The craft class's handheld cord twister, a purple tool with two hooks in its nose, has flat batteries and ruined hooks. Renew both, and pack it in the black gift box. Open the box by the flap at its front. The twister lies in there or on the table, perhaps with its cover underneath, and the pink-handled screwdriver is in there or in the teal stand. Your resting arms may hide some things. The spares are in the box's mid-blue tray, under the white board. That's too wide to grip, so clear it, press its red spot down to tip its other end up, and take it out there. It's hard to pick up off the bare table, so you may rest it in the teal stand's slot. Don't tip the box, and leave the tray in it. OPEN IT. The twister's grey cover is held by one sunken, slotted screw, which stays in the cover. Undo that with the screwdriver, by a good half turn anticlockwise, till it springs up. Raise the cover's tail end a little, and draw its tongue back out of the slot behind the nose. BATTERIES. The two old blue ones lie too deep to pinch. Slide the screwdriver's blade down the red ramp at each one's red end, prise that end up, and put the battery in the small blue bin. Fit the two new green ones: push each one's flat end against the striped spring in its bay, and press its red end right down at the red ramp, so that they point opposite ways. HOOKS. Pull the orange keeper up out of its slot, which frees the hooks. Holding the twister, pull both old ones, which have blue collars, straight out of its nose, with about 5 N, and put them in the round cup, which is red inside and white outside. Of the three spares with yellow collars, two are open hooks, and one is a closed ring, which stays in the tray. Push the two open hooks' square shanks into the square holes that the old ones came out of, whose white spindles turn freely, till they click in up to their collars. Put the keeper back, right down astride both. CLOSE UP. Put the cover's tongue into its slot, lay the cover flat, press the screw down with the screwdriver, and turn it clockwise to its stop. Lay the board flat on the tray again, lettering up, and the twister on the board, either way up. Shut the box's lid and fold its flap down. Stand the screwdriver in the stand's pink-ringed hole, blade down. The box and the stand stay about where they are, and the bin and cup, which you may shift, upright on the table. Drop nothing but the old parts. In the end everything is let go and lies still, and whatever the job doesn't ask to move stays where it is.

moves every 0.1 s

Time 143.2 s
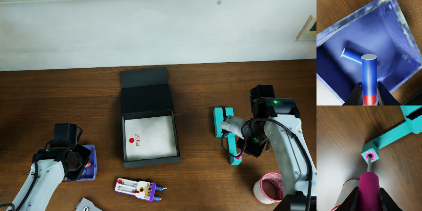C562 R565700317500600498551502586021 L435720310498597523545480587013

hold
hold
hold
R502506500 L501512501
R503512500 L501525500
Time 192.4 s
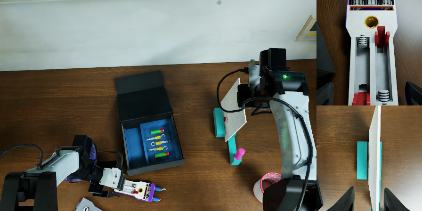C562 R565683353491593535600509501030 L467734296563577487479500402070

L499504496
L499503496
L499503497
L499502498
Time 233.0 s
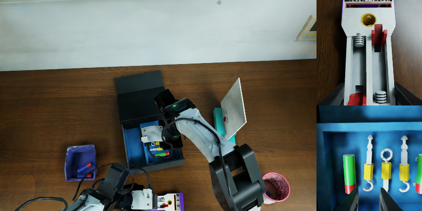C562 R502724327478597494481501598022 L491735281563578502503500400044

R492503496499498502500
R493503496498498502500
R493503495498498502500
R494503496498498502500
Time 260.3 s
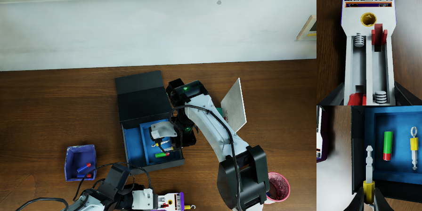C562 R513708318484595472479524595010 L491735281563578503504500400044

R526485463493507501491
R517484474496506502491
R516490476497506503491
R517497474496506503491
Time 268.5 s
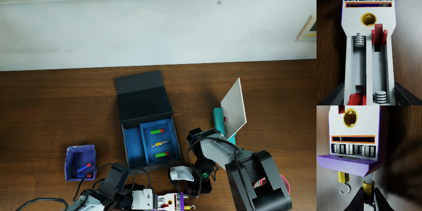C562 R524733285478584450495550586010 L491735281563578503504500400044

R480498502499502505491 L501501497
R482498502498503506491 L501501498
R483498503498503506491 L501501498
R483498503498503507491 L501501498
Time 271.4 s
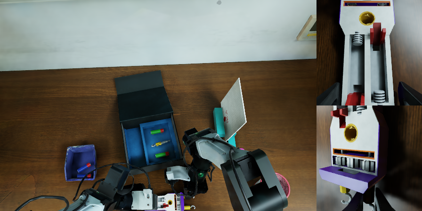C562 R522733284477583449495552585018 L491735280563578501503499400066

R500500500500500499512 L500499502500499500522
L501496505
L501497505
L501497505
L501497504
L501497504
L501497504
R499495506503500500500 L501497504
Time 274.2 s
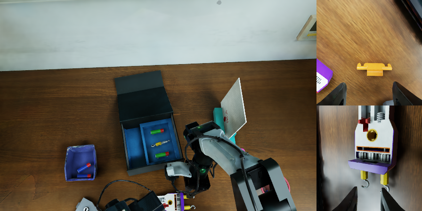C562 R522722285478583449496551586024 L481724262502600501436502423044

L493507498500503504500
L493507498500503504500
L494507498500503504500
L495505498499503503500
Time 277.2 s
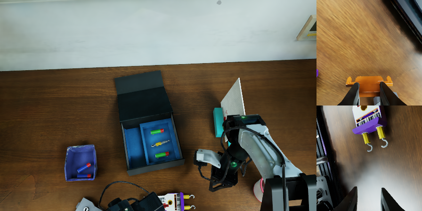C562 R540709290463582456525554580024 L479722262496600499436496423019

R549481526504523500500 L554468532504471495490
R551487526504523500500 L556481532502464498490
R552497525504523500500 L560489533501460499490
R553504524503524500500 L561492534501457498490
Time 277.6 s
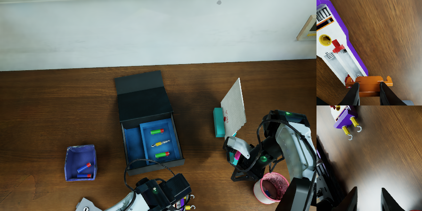C562 R557705297452583472547552571024 L497718274497600500464499407019

R535507517501515500500 L558495532502458498490
R518508513500507500500 L554497529502460498490
R505507511 L536503517501471498490
R503506510 L520509508501482498490
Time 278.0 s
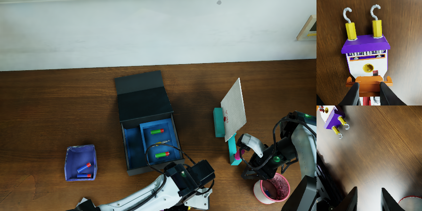C562 R563705298450583477554551567024 L510720282497600500497499400019

R503506510 L508512502501491499490
R503506510 L507514501501495499490
R502505507 L502512498500497501490
R501503504 L499508496
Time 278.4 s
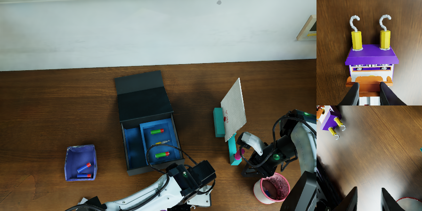C562 R564706300450583477554551566024 L512723282498600500502500400019

R501501503 L500504497
L501502498
L501501497
L501501497
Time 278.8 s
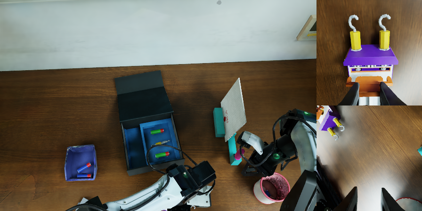C562 R564707301450583477554551567024 L512724282498600500502500400019

L501501498
hold
hold
hold
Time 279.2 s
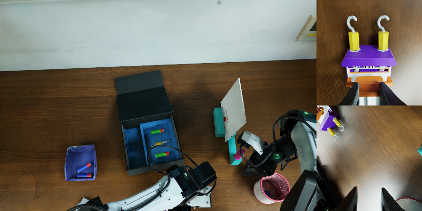C562 R564707301450583477554551567024 L512724282498600500503500400019

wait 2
L499503501
L498505501
L497508502
L496506502
L497503502
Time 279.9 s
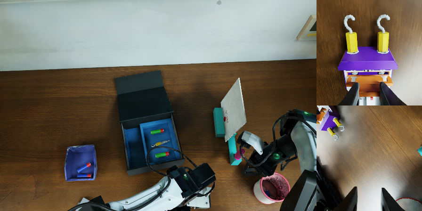C562 R564707301450583477554551567024 L512726281497600500503500400019

L498501502
L499500503
L499500503
hold
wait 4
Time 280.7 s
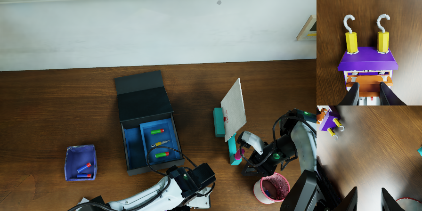C562 R564707301450583477554551567024 L512726282497600500503500400019

hold
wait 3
L499500501500501500490
L499500502
hold
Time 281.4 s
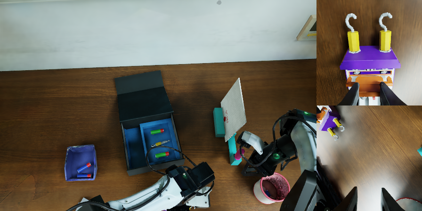C562 R564707301450583477554551567024 L511726282498600500502500400019

hold
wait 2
L500501499
L500503499
L500503499
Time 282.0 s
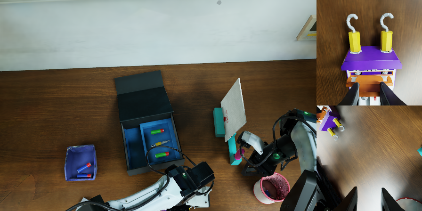C562 R564707301450583477554551567024 L512726282498600500502500400019

L500502499
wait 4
L500501499
L500502499
L500503499
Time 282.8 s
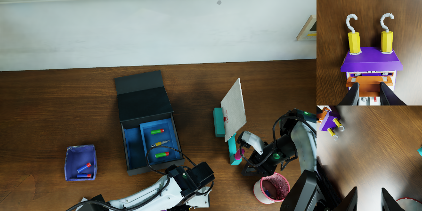C562 R564707301450583477554551567024 L512727282498600500502500400019

L499504499
L499506499
L499507499
L499510499
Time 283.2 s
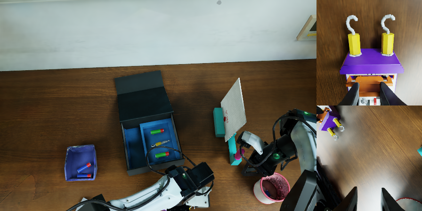C562 R564707301450583477554551567024 L512728282498600500502500400019

L499512498
L498512498
L498507498
L498503498
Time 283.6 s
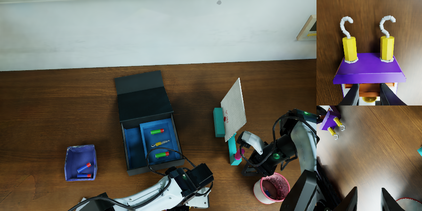C562 R564707301450583477554551567024 L512731282498600500502500400019

L498504498
L498504498
L498503498
L498504498
L498504498
L498504498
L498504498
L498504498
L498503498
L498504498
L498504498
L498503498499501500516
L498503498499501500516
L498503498499501501512
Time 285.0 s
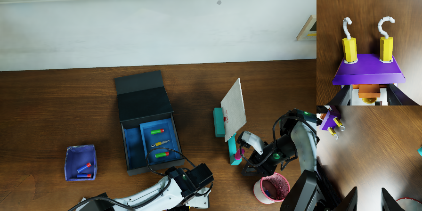C562 R564707301450583477554551567024 L512731282499600500501500400033

L498503499
L498503499
L498503498
L497481499499499501500
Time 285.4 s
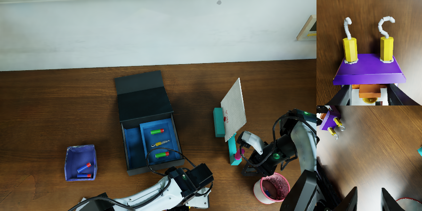C562 R564707301450583477554551567024 L512731283499600501501501400034

L495460500
L482451512501492499500
L479445531505485492500
R484489505502493497500 L467445539507480491500
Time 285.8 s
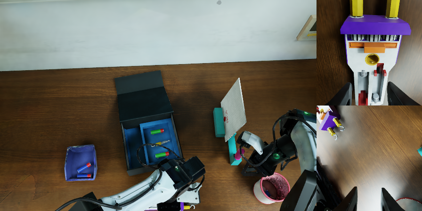C562 R564706301450583477554551567024 L501723284492600496510496401034

R469477510503486493500 L460448538507478492500
R455483514505479490500 L456454534505478494500
R452495514507477487500 L452458531505478495500
R452505513508477486500 L451463532505478496500
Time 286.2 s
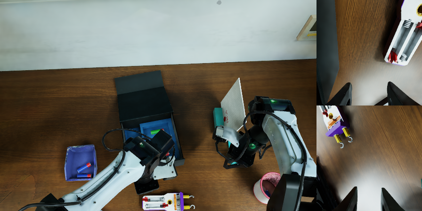C562 R548703306463588472539542582024 L484713295494600495534498406034

R453509516509477485500 L451465533506478495500
R450512519510476484500 L450473534506478496500
R448516520511475484500 L449478536507478496500
R447516521513475485500 L449484537507479496500
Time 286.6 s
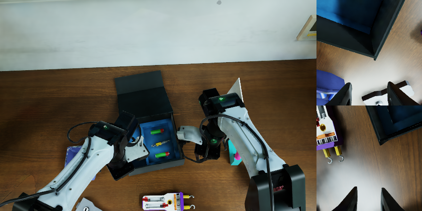C562 R527707311482595476516527595024 L464712303495600493558497419034

R448515522515475485500 L450490538507479497500
R450520523516476487500 L450495538507479497500
R450526524517476488500 L451501540506480498500
R462529520514481490500 L449502540506480498500
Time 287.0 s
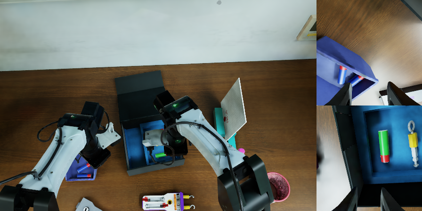C562 R507714318495599490491510599024 L445715312497600493577498436034

R473529516511484491500 L449502542506480499500
R490525510507490493500 L468495532507486499500
R500522507505494494500 L487489523507493499500
R505514503503497495500 L499484516507498499500
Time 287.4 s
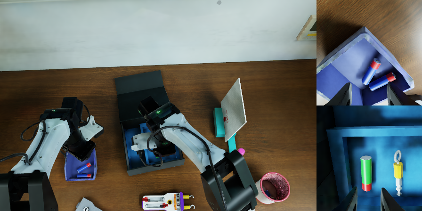C562 R500721322498600498482502598024 L434719317498600492585497447034

R508511498500497495500 L502483515507499499500
R508511494499498495500 L503484515507499499500
R508511494499498495500 L503484515507499499500
R508510494499498495500 L502486512505499499500
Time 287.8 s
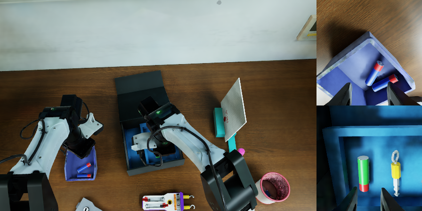C562 R501722322498600499481501598024 L433717320498600495585499447034

R508509494499498495500 L502490507504499499500
R506507496499498496500 L502493503
R503505497499498498500 L502496500
R501503498 L502496500
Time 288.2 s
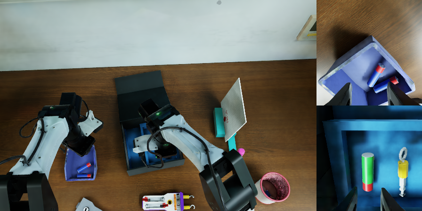C562 R502724321502600498480502598024 L434716321499600497585500448034

R500501498 L502496500
R500501499 L501496500
L501496500
hold
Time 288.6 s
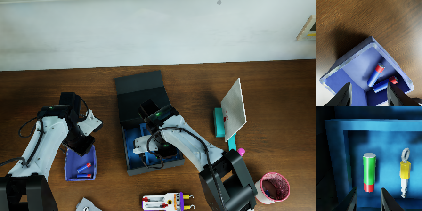C562 R502724321502600498479503598024 L434715321499600498586500448034

hold
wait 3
R500505500
R500509501
R500512501
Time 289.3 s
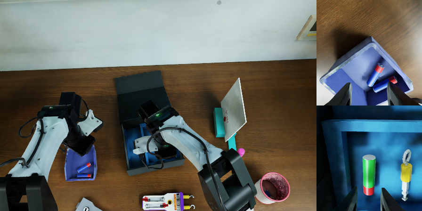C562 R502726321502600498479503598024 L434715321499600498585500448034

R500508500
R500506500
R500505501
R500507502
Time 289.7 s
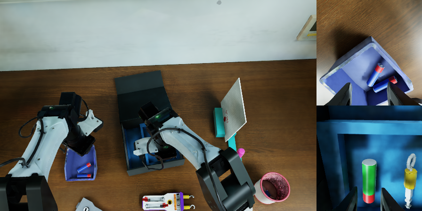C562 R502729321502600498479503598024 L434715321499600498585500448034

R500509501
R500508501
R500504501
hold
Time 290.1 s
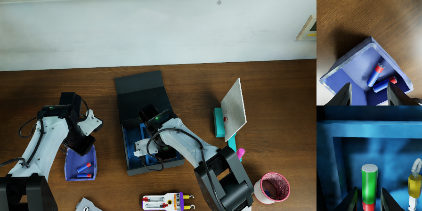C562 R502731321502600497479503598024 L434715321499600498585500448034

hold
hold
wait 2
R500499501501501500483
R500499501501501500483
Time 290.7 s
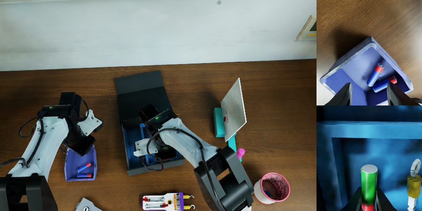C562 R502731321502600497479503598014 L434715321499600498585500448034

R500499500500501500493
R500499501500501500495
R500499501501500500495
R500499501501500500495
R497491505503500502490
R494483510505501503490
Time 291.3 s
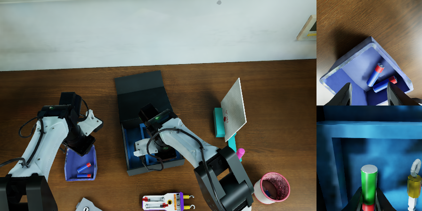C562 R502731321502600497479503598013 L434715321499600498585500448034

R494474509505500503490
R494465510506500503490
R494442510506500504490
R496423507506500504490
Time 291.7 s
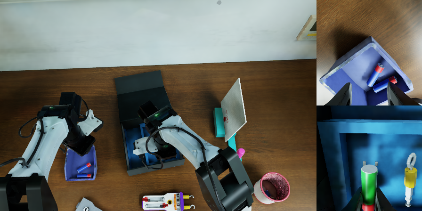C562 R503725321504600495479506598013 L434715321499600498585500448034

R494419496505502502490
R493424485505503499490
R491447472504505496490
R490467465504506494490
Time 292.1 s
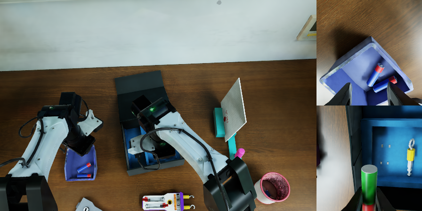C562 R501709314509599493480508598013 L434715321499600498585500448034

R493478461503507492490
R500482470503507494490
R501490471504507493490
R502497469505508492490
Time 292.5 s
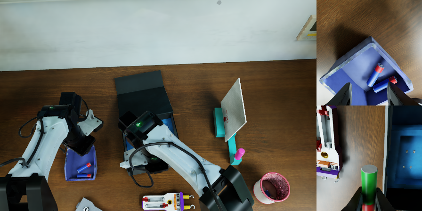C562 R500710303518598492485511598013 L434715321499600498585500448034

R501502463505507491490
R500499471505506494490
R499500474507506495490
R499502474509507495490
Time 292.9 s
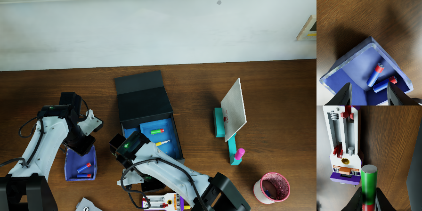C562 R500715291529595491490512599013 L434715321499600498585500448034

R499505470508506494490
R499503474508505495490
R499502481508505497490
R499502487508505498490
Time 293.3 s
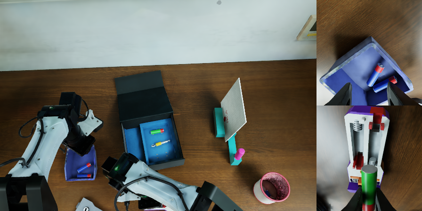C562 R500721282536593494493509599013 L434715321499600498585500448034

R499502489507504498490
R499501491506503499490
R500500493505503499490
R500501496504502500490
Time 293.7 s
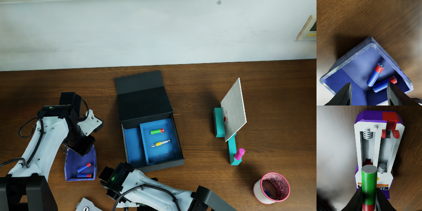C562 R499723279538592496496506600013 L434715321499600498585500448034

R500502499504501500490
R501503500503501500490
R501503500
R501504500
